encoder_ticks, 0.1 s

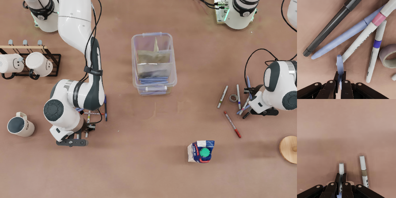R joints -115 -64 123 -90 63 118 -8, 630 -273 15, -2 2 -100, -3 -100 -2, 8. L joints -6 28 5 -121 0 121 3, 432 533 20, -48 2 -88, -6 -100 1, 8. Camera 860 38 1059, -35 -1 -94, 1 100 -2
744,1319,3445,1018,2762,3391,1956,8,1983,2371,2104,666,2049,3425,2083,8

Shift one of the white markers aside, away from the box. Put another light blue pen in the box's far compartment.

748,1307,3440,1021,2762,3396,1958,0,1984,2378,2104,669,2049,3436,2084,0
